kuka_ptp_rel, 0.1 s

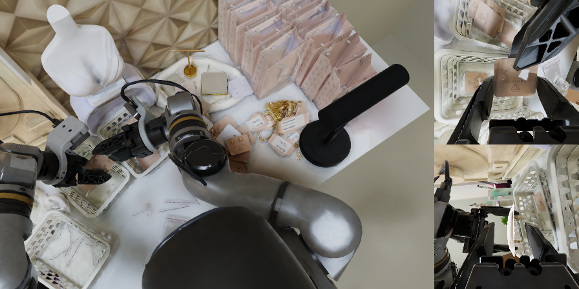R joints -95 18 -122 40 -92 69 75, 343 81 123, 25 93 -27, -12 -25 -96, 44. L joints -98 50 -101 33 -63 40 -68, 329 110 111, -9 -47 -88, -87 -39 30, 55. Camera 49 6 743, 29 -18 -94, -54 -84 0

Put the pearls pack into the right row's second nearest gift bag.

R: PTP_REL {A1 0.10, A2 -0.31, A3 -0.18, A4 0.62, A5 0.22, A6 0.14, A7 -0.55}
R: GRIP(43.4)
L: GRIP(51.4)
